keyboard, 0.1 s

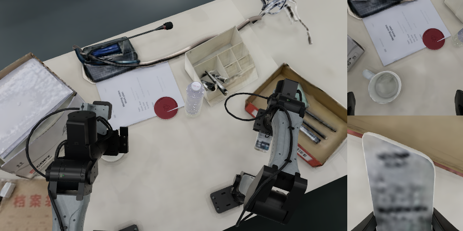R 310 975 279, 10 99 5, 93 -7 -36, 47. L -177 788 224, 9 80 60, 100 -6 -7, 94. Camera 1082, 0 95 32, 100 0 0

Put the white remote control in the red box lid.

R> d12 w3 e2 x6 L> d12 f2 w5 i1 e2 x1
